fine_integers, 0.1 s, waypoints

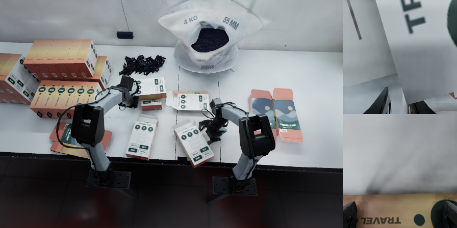R 240 -168 28, -22 38 -90, -88 -48 1, 84. L 409 243 63, 35 -3 -93, -10 -100 -1, 19. Camera -171 -16 987, 49 3 -87, 5 -100 -1
23965,-16769,2827,-24619,14673,5728,8362,40902,24350,6257,30775,-1560,5649,1928

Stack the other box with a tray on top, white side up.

24342,-17598,3358,-24609,14738,5757,7848,41042,24130,8035,30710,-1599,6051,1962
